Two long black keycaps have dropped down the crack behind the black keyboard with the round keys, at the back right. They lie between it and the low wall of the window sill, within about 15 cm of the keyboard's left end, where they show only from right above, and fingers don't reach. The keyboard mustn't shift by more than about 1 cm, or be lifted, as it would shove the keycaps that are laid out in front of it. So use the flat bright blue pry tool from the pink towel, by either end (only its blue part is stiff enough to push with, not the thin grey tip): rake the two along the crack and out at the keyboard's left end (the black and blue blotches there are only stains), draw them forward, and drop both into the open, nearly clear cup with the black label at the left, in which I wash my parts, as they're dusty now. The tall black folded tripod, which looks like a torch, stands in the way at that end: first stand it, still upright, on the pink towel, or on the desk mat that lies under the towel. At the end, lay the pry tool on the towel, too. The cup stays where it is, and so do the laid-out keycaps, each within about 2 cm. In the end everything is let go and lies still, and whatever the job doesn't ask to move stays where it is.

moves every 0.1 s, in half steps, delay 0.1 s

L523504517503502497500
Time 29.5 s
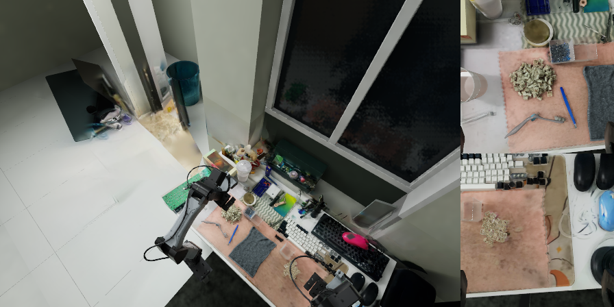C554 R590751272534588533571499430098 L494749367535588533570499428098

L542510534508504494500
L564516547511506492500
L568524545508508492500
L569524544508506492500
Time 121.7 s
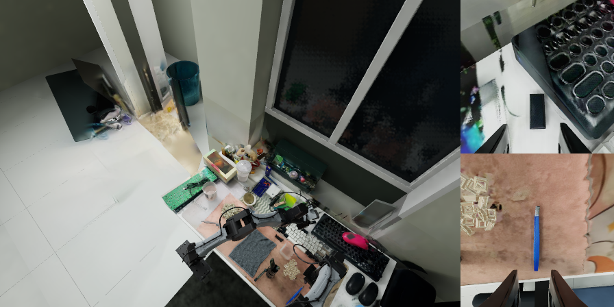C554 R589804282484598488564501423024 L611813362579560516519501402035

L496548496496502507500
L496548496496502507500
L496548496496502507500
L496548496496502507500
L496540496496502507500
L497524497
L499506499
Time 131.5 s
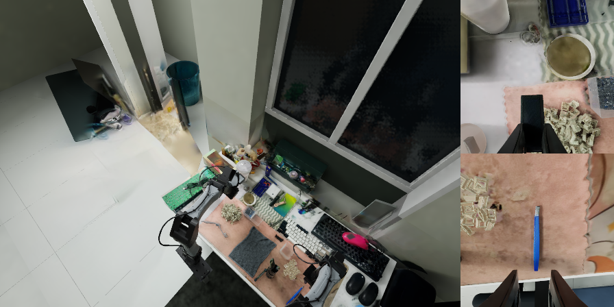C554 R589804282484598488564501423024 L502788394531589533571501429015

L446466525507502499490
L449468528507502499490
L442474530504502501490
L425482535501498504490
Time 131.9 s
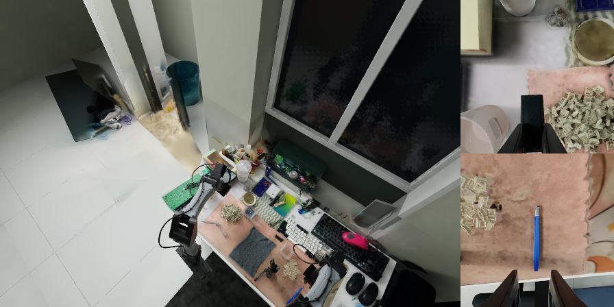C554 R589804282484598488564501423024 L491787398527590533573502432015

L449484528
L452496525501500501490
L443506523500496500490
L432520523496490501490
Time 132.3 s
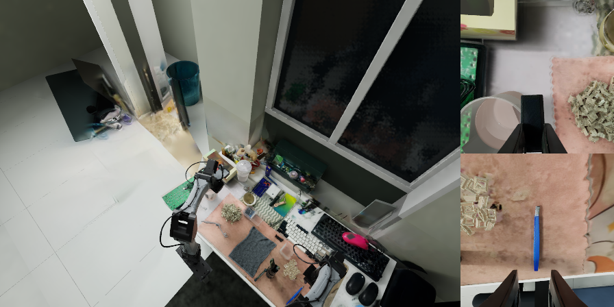C554 R589804282484598488564501423024 L481789402523592532576503435015

L435528517493490501490
L445534510492490500490
L449536506493490499490
L466524500494494497490
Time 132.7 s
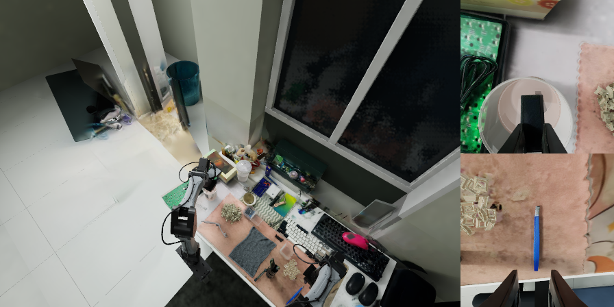C554 R589804282484598488564501423024 L471794405519594528581501442015

L483514497
L494504497500504497517
L497500497501504496517
L497500497501504496514
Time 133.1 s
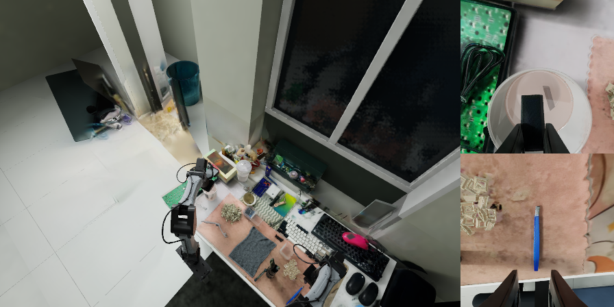C554 R589804282484598488564501423024 L469796405518594527582501443030

L497500497
L496500496
L496500496
L503478500510504496500
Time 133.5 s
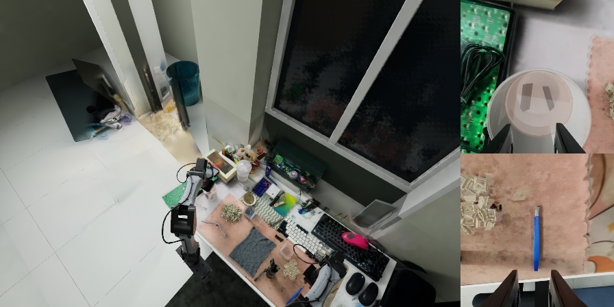C554 R589804282484598488564501423024 L470796405519594527582500443030

L510456504516506496500
L523420506528510494500
L531382508538512493500
L533372507542512492500
L527382510538510493500
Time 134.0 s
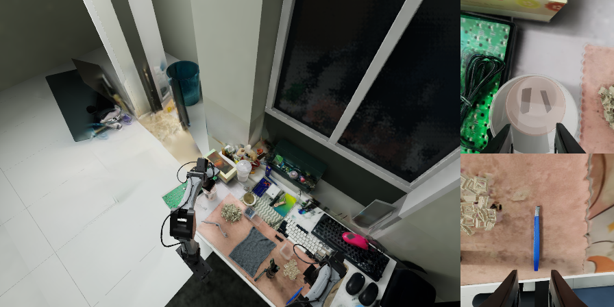C554 R589804282484598488564501423024 L473787405521591536580506440030

L516420507527508493500
L508446506518506496500
L504458504514504497500
L504460504514504497500
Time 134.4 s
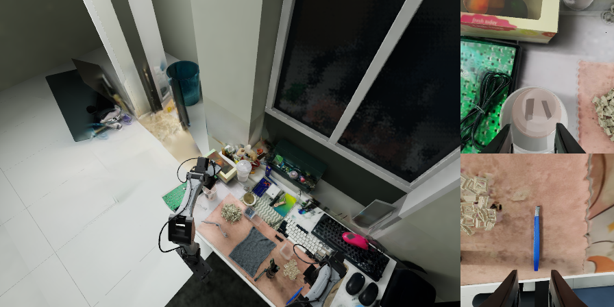C554 R589804282484598488564501423024 L474782405522588541579508439030

L504460504514504497500
L504460504513504496500
L503460506514504497500
L503460506516504496500
L504460504513504496500
L504460504513504496500
L504460504513504496500
L503460503513504496500
L503460503513504496500
L503460503513504496500
L503460503513504496500
L503460503513504496500
L503464503513504496500
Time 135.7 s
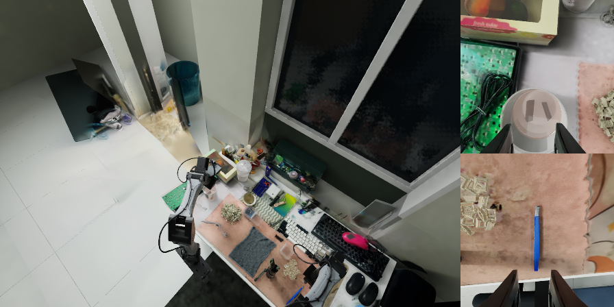C554 R589804282484598488564501423024 L475780406523587543579509439030

L501476501508504497500
L500490503
L501496504
L500498503
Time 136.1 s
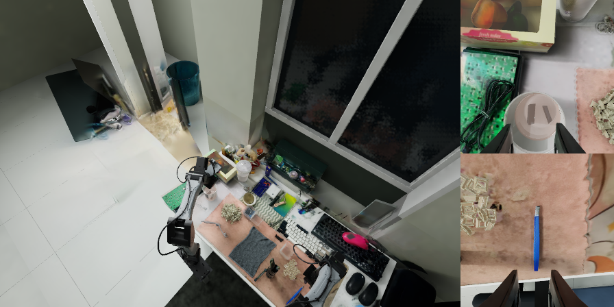C554 R589804282484598488564501423024 L475777405525586545578510438030

L500498503
hold
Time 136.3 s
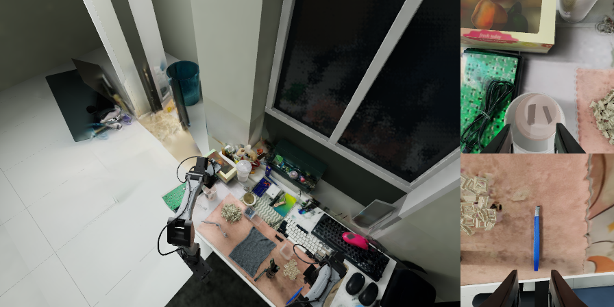C554 R589804282484598488564501423024 L475777405525586545578510438030

done
